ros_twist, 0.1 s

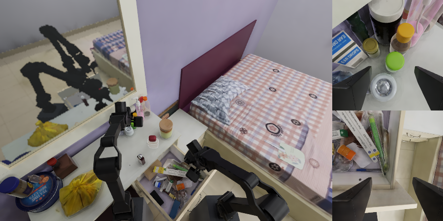R 213 -136 34, 25 -3 -97, 75 -62 21, 56. L 474 264 99, 58 -2 -82, -3 -100 0, 59. Camera -97 46 885, 64 -1 -77, -2 -100 0

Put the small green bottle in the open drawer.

right_twist: {linear: {x: -0.143, y: -0.241, z: -0.045}, angular: {x: -0.36, y: 0.49, z: -0.56}}
right_gripper: {position: 0.056}
left_twist: {linear: {x: 0.000, y: 0.000, z: 0.000}, angular: {x: 0.00, y: 0.00, z: 0.00}}
left_gripper: {position: 0.058}
